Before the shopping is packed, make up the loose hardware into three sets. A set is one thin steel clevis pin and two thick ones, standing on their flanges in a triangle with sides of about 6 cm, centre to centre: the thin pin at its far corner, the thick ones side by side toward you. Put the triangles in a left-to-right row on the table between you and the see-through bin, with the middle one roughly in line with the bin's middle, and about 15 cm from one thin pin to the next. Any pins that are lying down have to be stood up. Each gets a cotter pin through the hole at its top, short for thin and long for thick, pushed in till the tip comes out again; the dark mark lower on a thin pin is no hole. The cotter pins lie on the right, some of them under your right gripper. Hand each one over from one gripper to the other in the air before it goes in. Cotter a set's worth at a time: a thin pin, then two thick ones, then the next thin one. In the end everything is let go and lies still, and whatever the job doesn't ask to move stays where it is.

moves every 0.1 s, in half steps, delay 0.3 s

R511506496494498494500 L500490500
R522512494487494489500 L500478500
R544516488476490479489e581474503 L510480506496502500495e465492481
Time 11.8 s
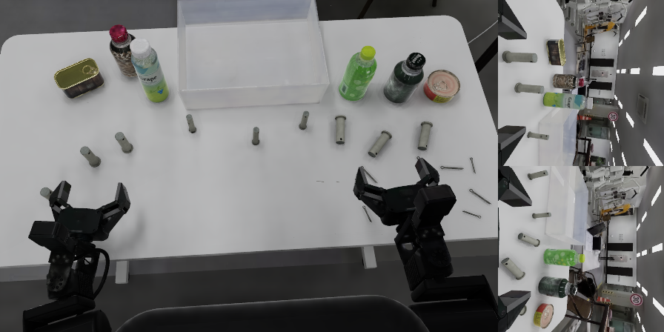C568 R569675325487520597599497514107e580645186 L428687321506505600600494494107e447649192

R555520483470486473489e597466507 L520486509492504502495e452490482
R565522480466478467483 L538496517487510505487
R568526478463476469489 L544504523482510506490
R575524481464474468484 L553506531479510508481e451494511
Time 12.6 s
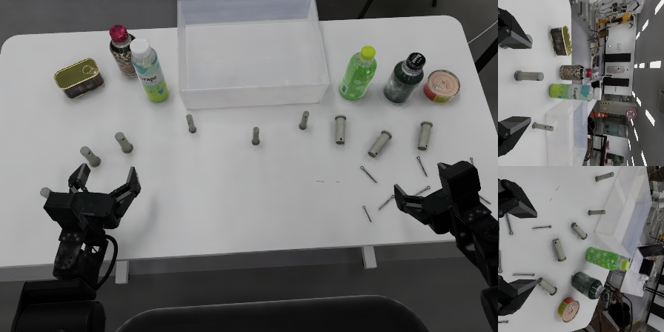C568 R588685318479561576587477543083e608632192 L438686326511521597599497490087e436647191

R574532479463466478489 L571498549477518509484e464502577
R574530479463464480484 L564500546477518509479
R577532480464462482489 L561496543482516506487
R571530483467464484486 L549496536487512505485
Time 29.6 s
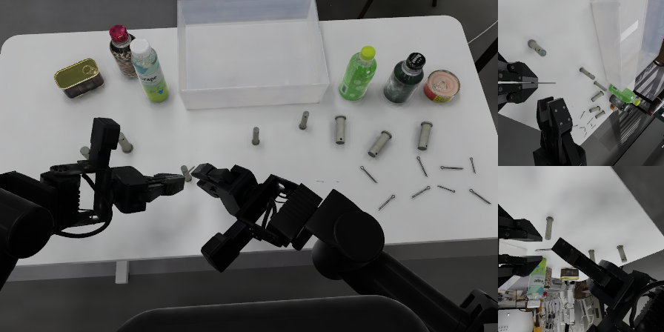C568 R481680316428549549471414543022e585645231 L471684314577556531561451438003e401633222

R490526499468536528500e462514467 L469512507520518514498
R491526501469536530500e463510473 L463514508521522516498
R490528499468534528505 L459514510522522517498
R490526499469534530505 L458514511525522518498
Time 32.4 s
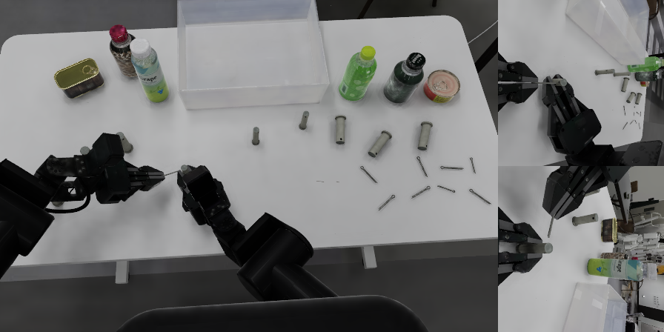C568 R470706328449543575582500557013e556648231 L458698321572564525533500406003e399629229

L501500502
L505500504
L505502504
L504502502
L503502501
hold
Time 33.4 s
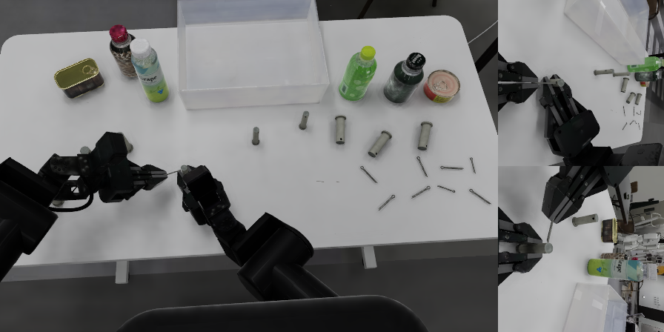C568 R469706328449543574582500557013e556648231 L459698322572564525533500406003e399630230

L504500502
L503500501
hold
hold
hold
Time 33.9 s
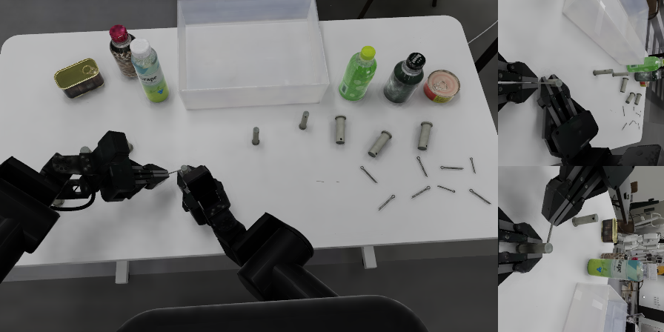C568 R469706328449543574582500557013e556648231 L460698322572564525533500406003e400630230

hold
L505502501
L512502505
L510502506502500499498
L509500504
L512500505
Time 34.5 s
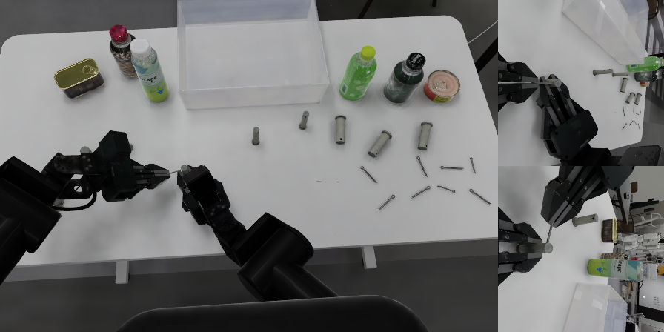C568 R469706328449543574582500557013e556648231 L461698323572564525533500406003e400630231

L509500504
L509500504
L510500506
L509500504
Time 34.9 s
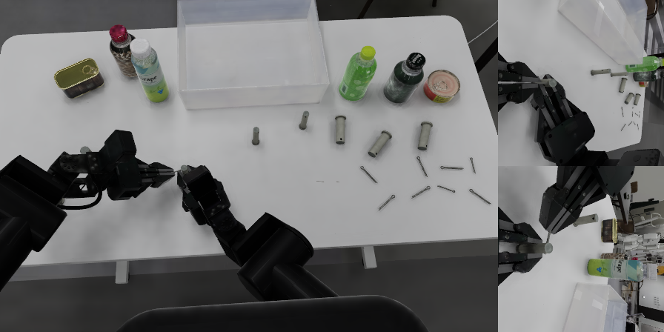C568 R469706328449543574582500557013e556648231 L463698323572564526533501406003e401631231

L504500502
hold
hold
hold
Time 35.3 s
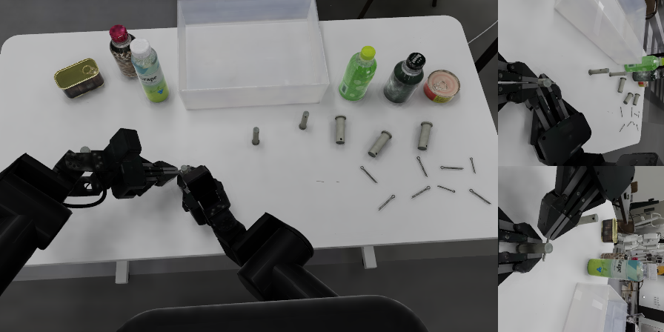C568 R469706328449543574582500557013e556648231 L465698324572564526533501406003e402632232

hold
R500500500500500500518 L500500500500500500515
R500500500500500500518 L500500500500500500515
R510490485500500500515 L491498496500500500512
R521478469e557504494 L483498494
R531462451e580504485 L477492493
R532448444 L479486492
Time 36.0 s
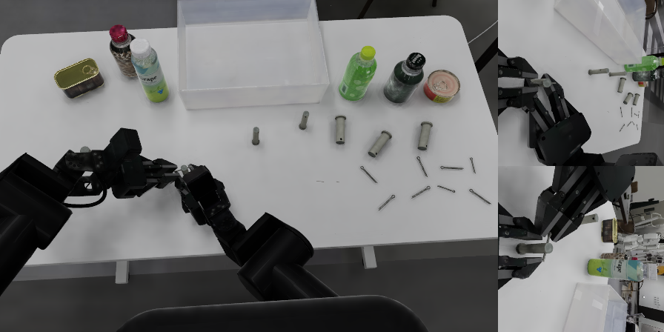C568 R470705327449543574582500557028e558649230 L465698324572564526533501406015e402631232

R537438452500498500500 L482472492
R546442463496500498500 L485462490
R574464491488502491500 L479458496
R595486507481502483500e567482511 L473458502
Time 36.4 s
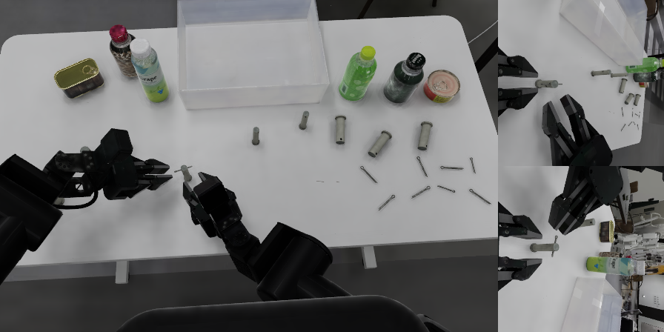C568 R477698319449543574582499557030e571649227 L461697323572564526533501406016e400630231

R620498522478502478500e569476522 L467468511499502505500
R626496528478502478500 L463480515497504511500
R632498531475502478505 L455486529498506513508
R631500529475500478505 L445492537498506515508
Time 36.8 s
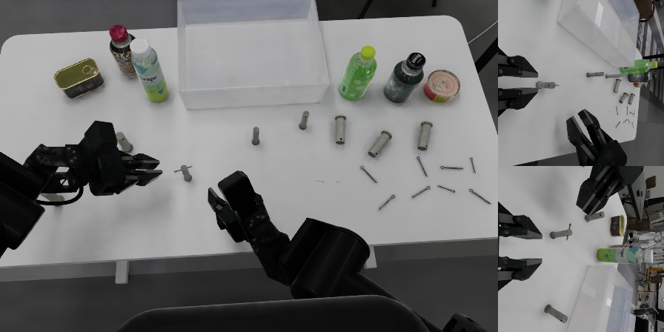C568 R492694315454557568582499557030e584647226 L457689323572564525533501406016e396626230

R633500532476500479505 L439492543498508515510
R632502531473502479500 L439490546499508514506
R635504531473502479500 L440490547499508514507
R633502532473500479500 L442492544498508515505
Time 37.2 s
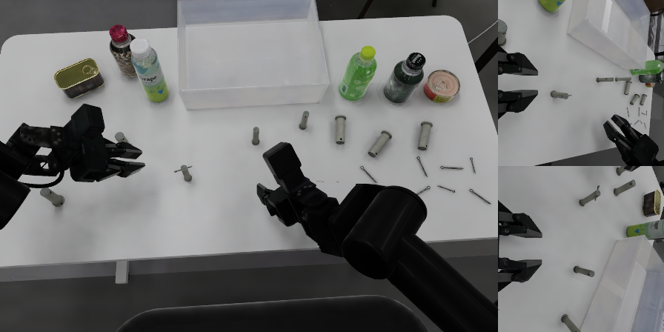C568 R518696318463576554581498558034e595641232 L447688328567572520528501404024e395623235

R637504530473500479500 L448490542498508513507
R633502528473498479500 L454490539499508510505
R623506522474498480500 L459492533498508508505
R614504523477498481500 L466492529498506508500
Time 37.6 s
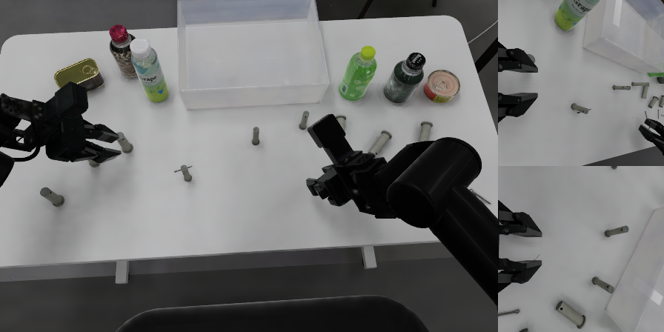C568 R541698321474589538580498559035e602633240 L436687335560579515523501403031e396620243

R587504518482500485505 L477494523499504505500
R565502515487500489505 L484494516500504504500
R530502508492500495500e505472520 L493496509
R513500506e506484510 L499496503
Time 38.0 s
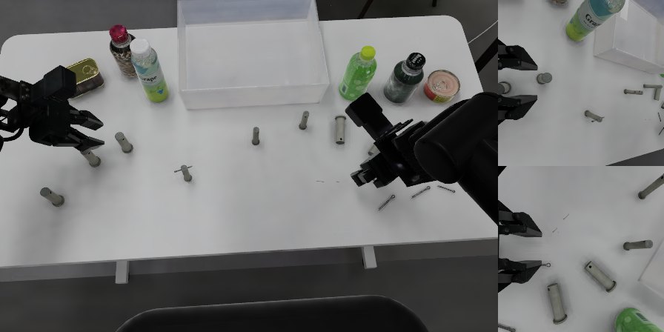C568 R565699325485597519579500561035e608622251 L427687341555583510519500402037e400618252

R505500504
hold
hold
hold
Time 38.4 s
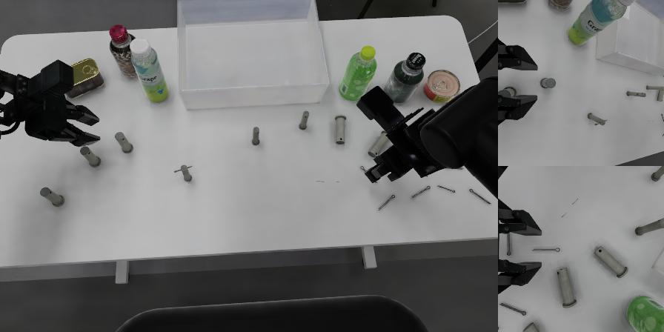C568 R573700326489599513579500561040e609616256 L425686343553584510518500402037e401616254

hold
hold
R498512501502500499486 L510516501
R498524501502500499486 L521530504
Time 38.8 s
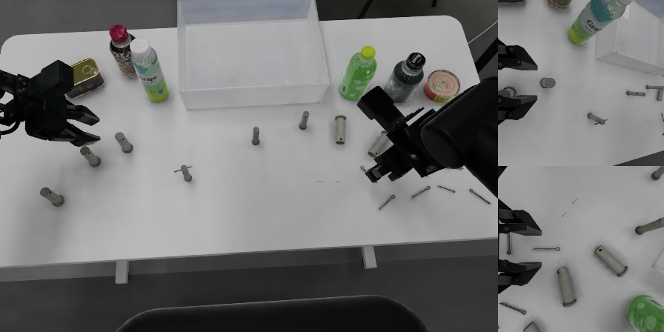C568 R573700327489599513579500561040e609616256 L425686343553584510517500401037e402617255

R498536497500500500480 L536550506
R500540496498500501487 L543560509
R500536496498500501493 L539554507
R500528496 L531542505
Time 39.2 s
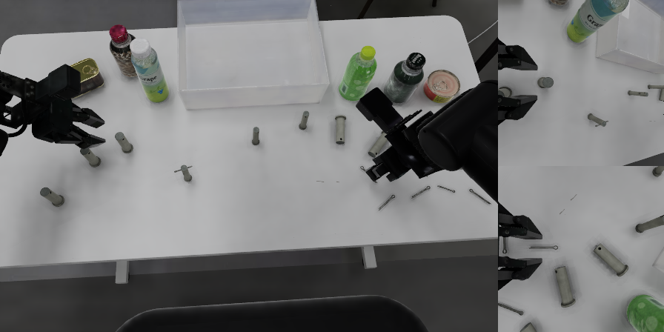C568 R573702327490598515579499561026e609617256 L427690343553584510517500401037e404618256

R498520497 L522530506
R498516497e499496505 L519524505
R496510498499498498483e500494507 L509512504500500500463
R504504500501498497483 L504502502500500500463
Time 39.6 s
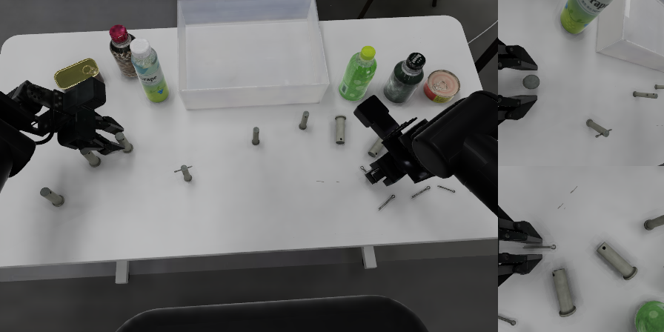C568 R573708327489598514579500561017e607618256 L434700344553584509517500401037e411621259

R502502499500500500491 L499498503502500499474
L499498503502500499481
L499500503500498500480
L499498503500498500480
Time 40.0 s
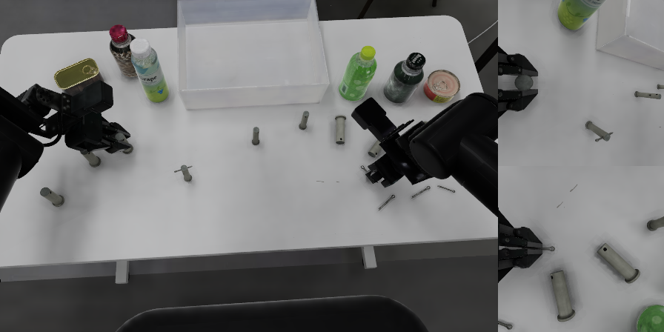C568 R573710327489598514579500561003e607618257 L436702344553584509516500401020e413621261

hold
hold
hold
hold
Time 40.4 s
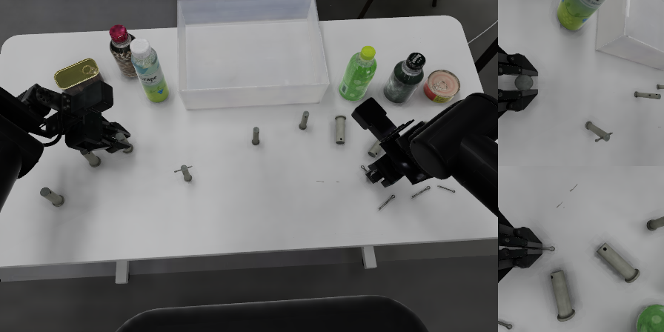C568 R573710327489598514579500561003e607618256 L436702344553584509516500401020e413622260

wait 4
R501488497 L512486488
R501476497 L522470478500496500490
R492456502 L529472466499486503490
R484442505 L531484458498478504490
R474450506507490503498 L544494446498466504490
R468466505510482506498 L550500440498454504490
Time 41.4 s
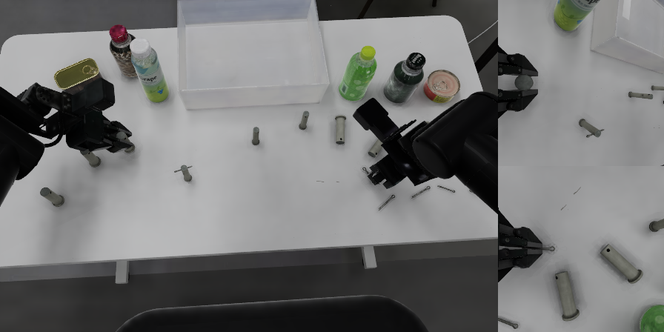C568 R573707325490599513579500561003e608617256 L438698343553584512521500402020e408623255

R454480497515474505498 L559502430498450501490
R441484491516470504498 L559502430500450500490
R426486486517466506498e515486494 L561502431501448497490
R421486484518464508498e513488495 L563502434501448495490
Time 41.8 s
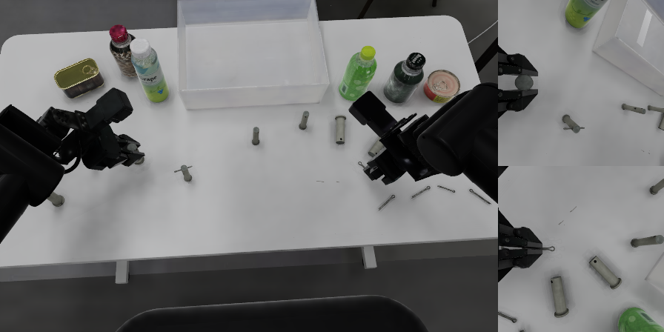C568 R568700326486598517574499567003e611615255 L446696334544586526549501413020e402627241

R424482485520462507498 L557504443502456492490
R421482484520462507498 L550506451504462491490
R420484483521464504498 L542516457503476493490
R420484483521466504498 L542526457500490496490
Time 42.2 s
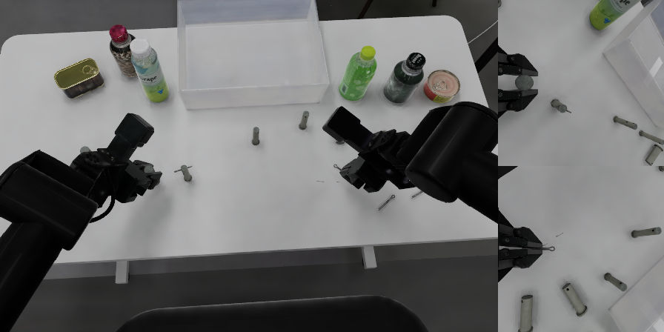C568 R554697324477594525557492582003e613613254 L456697322531586542578503437020e411639226

R418484484522464506498 L521526473
R418484484524464505498 L513518490
R419484481524466505498 L504510500
R416484480525466504498 L505506501
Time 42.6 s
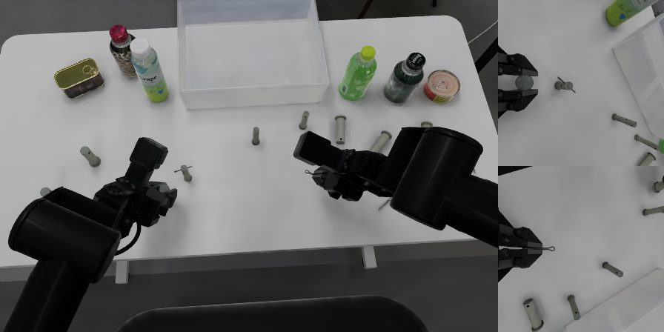C568 R539694321467589532535480592003e614613253 L463700314527584547586501449020e422646216

R417484482524468502498 L505502504502500499515
R416484480524468502498 L505500504502500499515
R418482484527468502498e479516508 L504500502502500499513
R420484483527468502498e477518509
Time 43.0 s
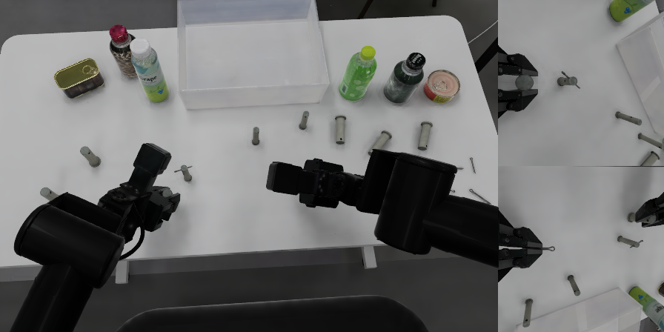C568 R523692318457582538514464592003e612614254 L463702313527584546586500449020e422647214

R417486477527468502498 L496482493
R418486479529470501498 L491462485
R421486484530472499498 L485444471
R421486484530472499498 L482436462
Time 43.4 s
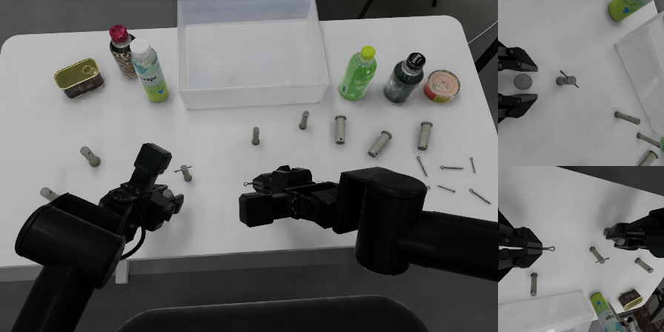C568 R507689315447573543494447584003e608617257 L464701313527584547586500449033e422646214

R420484483531472500498 L486452464499504482500
R423486483531474500498 L492472470498510466500
R425486484530476499498 L483484468496510458490
R428486485530476499498 L484486461493512453490
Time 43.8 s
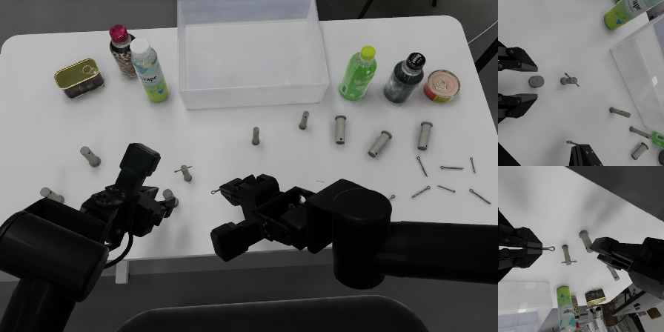C568 R491686312439564546479430568003e601619261 L462691308530583547586498449033e419645210

R442488488525480499498e465512512 L481488460491512454488
R453492491521486499498e471512506 L481490460490514455493
R463494492514490501498 L485494471491512466493
R465492493513490499498 L486498480494508478500
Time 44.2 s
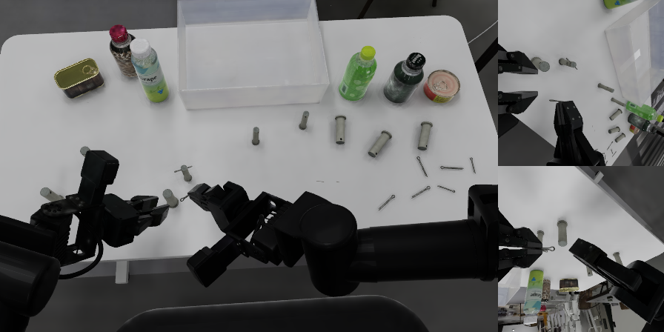C568 R477683309431554548468418547003e593620265 L462685301560569540575470441024e413641202

R483494499509494499498 L494498490496504489500
R493496500 L495502496
hold
R498496501
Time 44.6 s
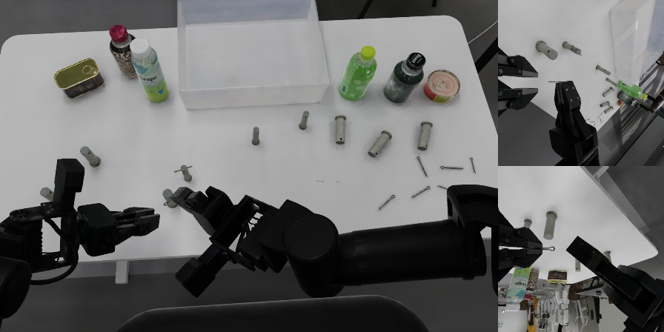C568 R470682307428550548465414536003e588622266 L460683296577556532561451438016e409638198

R498496501
R498496501
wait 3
L510500513
L519500524503502501500
L525498527
L523500523
L517500518
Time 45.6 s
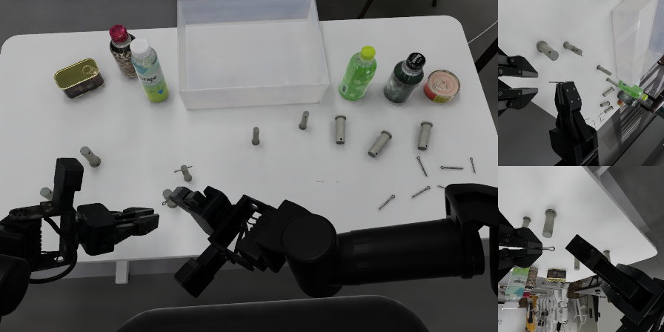C568 R470682307427549548465413535003e587621267 L460684297577556531561450438016e409638200

L512500512
L506500506500498500484
L504502502500498500484
L503500501500500500491
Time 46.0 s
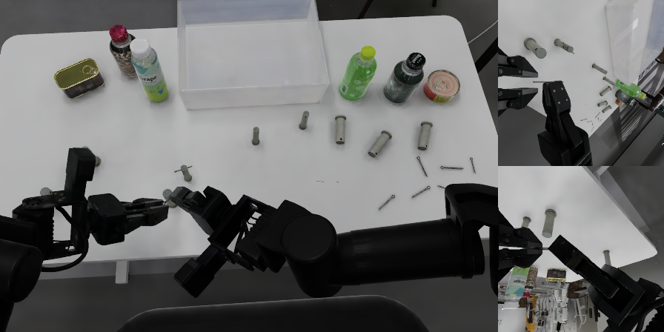C568 R469682307427549548465413535003e587621267 L464684301577555531560451437016e410640204

hold
hold
hold
R500500500500500500520
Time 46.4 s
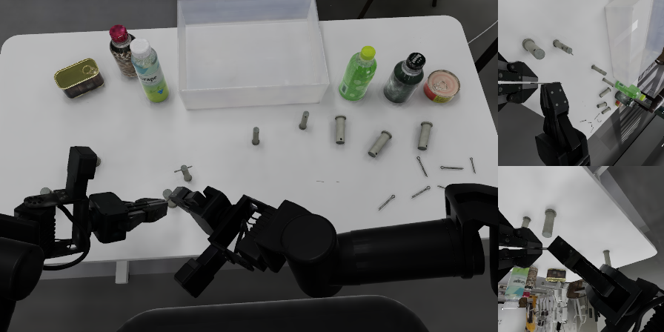C568 R469682307427549548465413535003e587621267 L464684301577556532561451438003e410640204

R500500500500500500520
R500500500500500500516
hold
hold
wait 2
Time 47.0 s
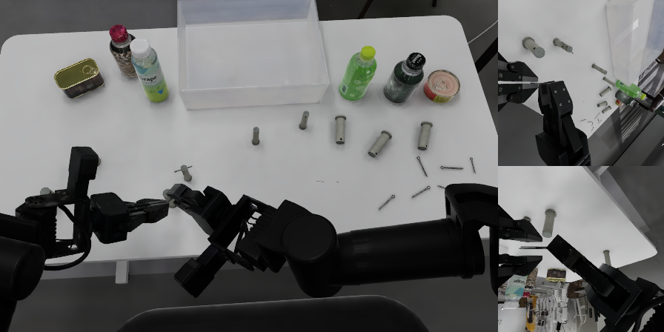C568 R469682307427549548465413535021e587621267 L465684301577556531561451438003e411640204

R516490488
R533478478
R534488480491508505500
R521498485484516512500
R507510491475526520500 L491502501504504502497
R500518496466534525500 L485504502508508505497
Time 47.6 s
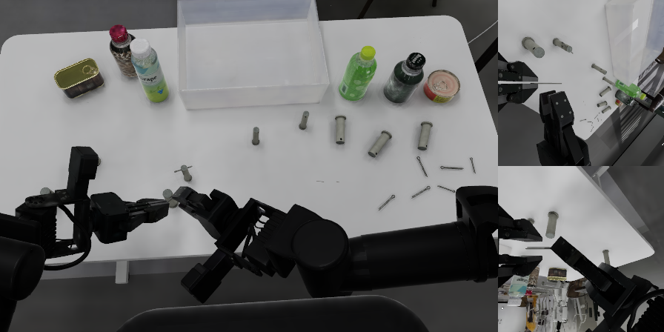C568 R473679305427549548466413536022e591621265 L465684301577555531561451438004e410640204

R495524499464536529505 L472512503513514511497
R492526502465536530505 L464516503517518513497
R493530504465536530506 L454520502521522516497
R492530502465536530500 L449522500523526519497
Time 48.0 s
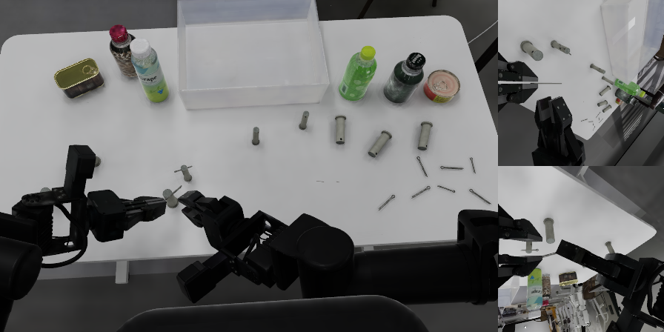C568 R475681303429548552483417554022e593626259 L463683302577555531560454434004e409639205

R492530502466536532500 L445524502523528519497
R492530502467536534500 L445524502525530518497
R495532503465536535500 L448522506525528518497
R495532503465536535500 L451522504522528517497
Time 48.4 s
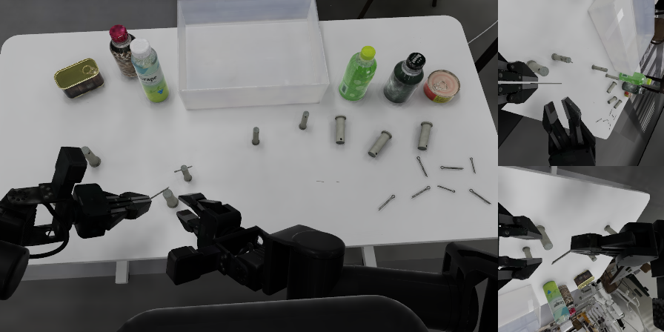C568 R473686304433546558520436574028e588637248 L454686304576559528550474418004e401634206

R496530505468536536506e463534434 L463520504517524513497
R495530503468536536506e459530436 L470520504515518510497
R497532502468534536506 L484534505509510507497
R496528505471532534500 L492548502
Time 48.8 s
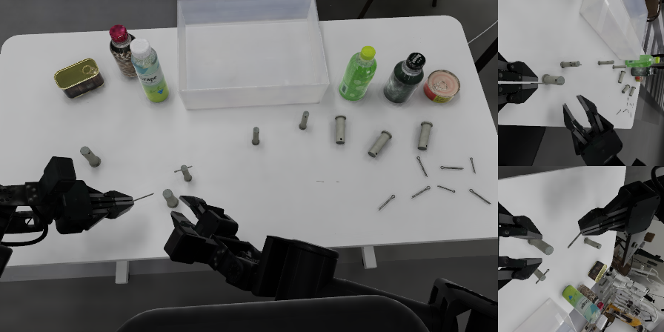C568 R470691304437544564552463577029e582644236 L445689305574563523534494406004e397630209

R491536512479524524500 L507538503
R484542516488514514500 L514524503
R477546528494506506500 L517510506
R472546535 L518504503
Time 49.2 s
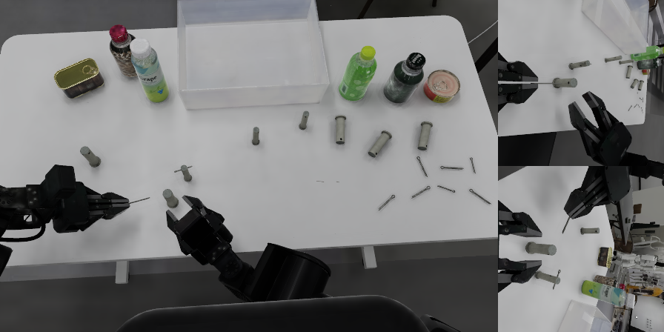C568 R468696305441542569574494567035e574649226 L442696306573564522528501404004e397631212

R477532535e462492541 L514502503
R484520528e475490540 L511504503
R490510515501500497465 L505504501
R496504505499500498465 L502504499
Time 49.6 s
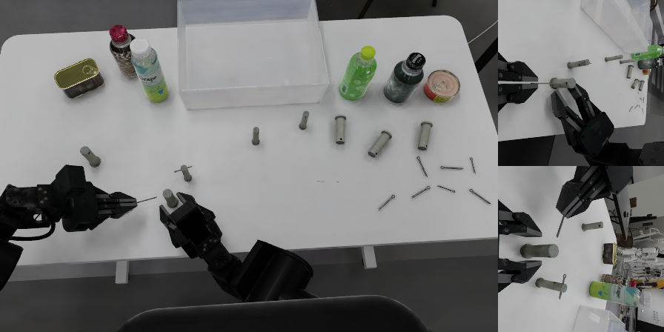C568 R463704311442542570577500564036e564650228 L445697307574564522528501404004e399632213

R499504498498500501476 L501504497
R502504499500500500482 L501504497
R502504499500500500482
R501504497499500498482
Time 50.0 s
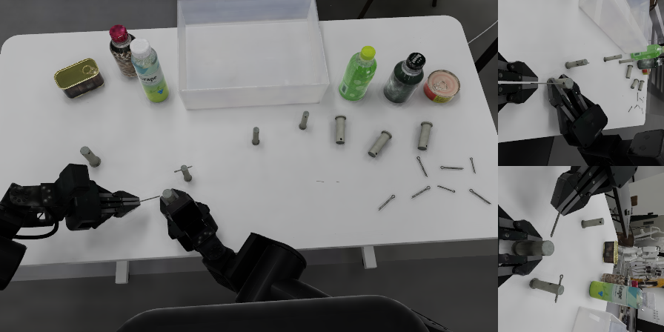C568 R462705314442542570577500564019e562648232 L447697307574564522528501404004e399633214

hold
hold
hold
hold
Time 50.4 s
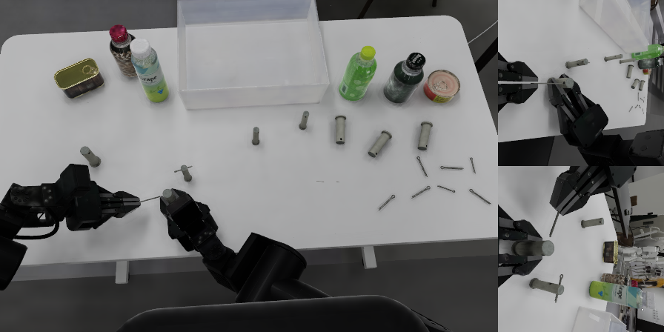C568 R462705314442542570577500563019e562648232 L447698307573564522528501404004e400633214

hold
L503500501
L505500501
L507500503
L505498504
L503498505
L502498503
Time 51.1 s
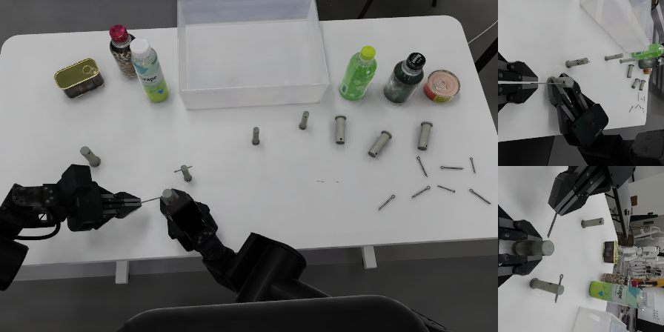C568 R462705314443542570577500563019e562648232 L447698307573564522528500404004e400633214

L502498503
L502498503
L505498504
L505498504
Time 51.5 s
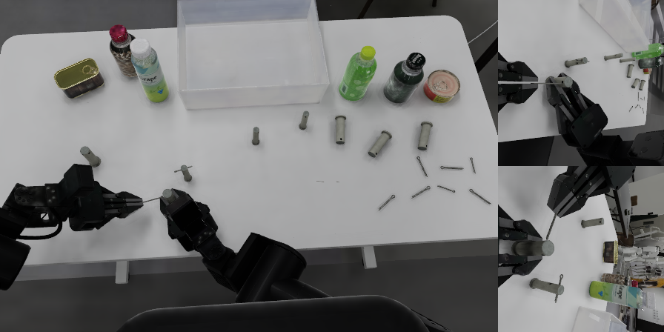C568 R462705314443542570577500563019e562648232 L448698307573564522528500404004e400633214

L507498503
L505496501
L505496501
L505496501
L505496501
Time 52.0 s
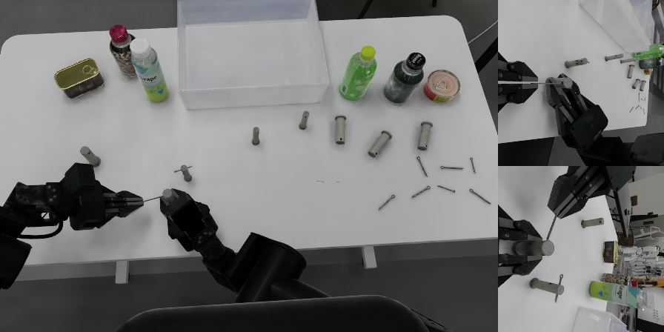C568 R462705314443542570577500563019e562648232 L448698307573565522528500404004e400633214

L505498501
L504498500
L504498500
L504498500
L503494501
L500492500
L500492500
L502494499
L500498500
hold
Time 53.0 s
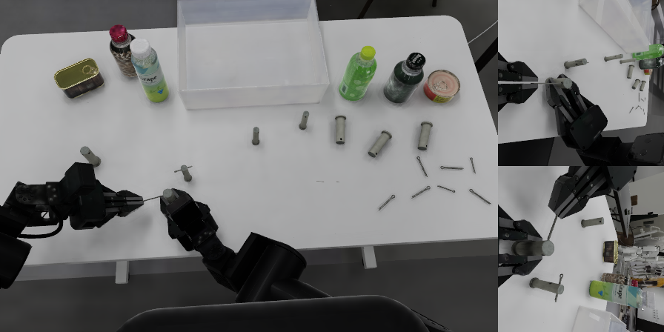C568 R462705314443542570577500563019e562648232 L448698308573565522528501404004e400633214

L501498502
L504500502
hold
hold
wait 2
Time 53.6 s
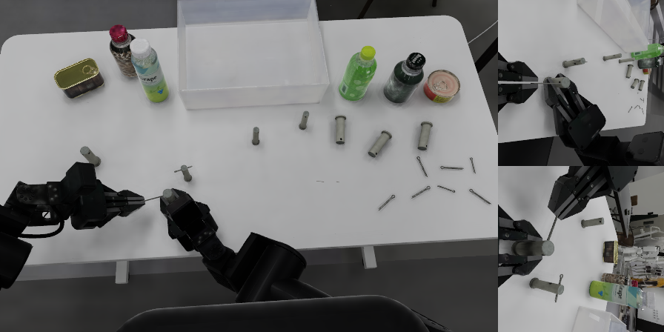C568 R462705314443542570577500563019e562648232 L449698308573564522528501404004e400633214

L504500502
L510502506
L510502506499500498497
L510502506
L510502506
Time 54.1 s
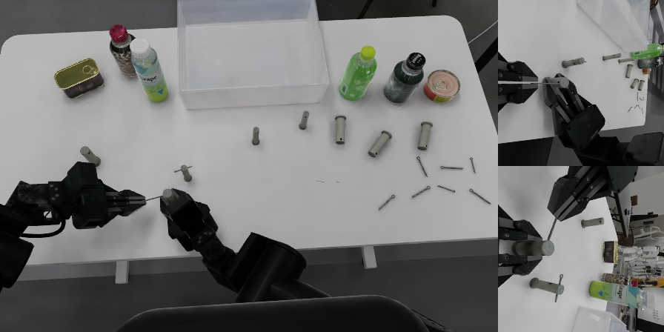C568 R462705314443542570577500563019e562648232 L450698308573564522528501404004e400633215

L511502503
L511502503
L511502503
L511502503
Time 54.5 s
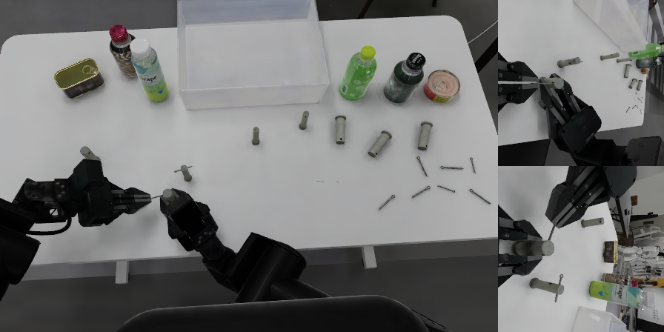C568 R462705314443542570577500563019e562648232 L452698309574564521528500404004e402634216

L511502503
L512502505
L509500504
L505500501
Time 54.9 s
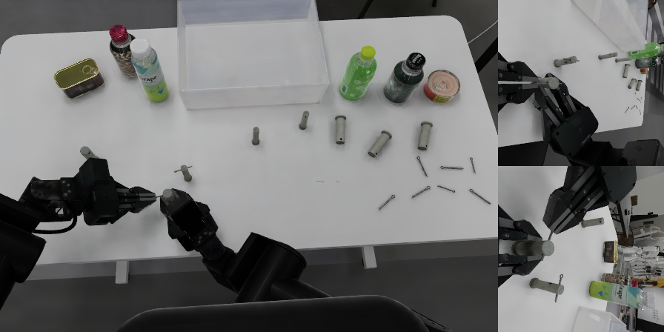C568 R462705314443542570577500563019e562648232 L455698310574564521528500404004e402635216

L500502500
hold
hold
hold
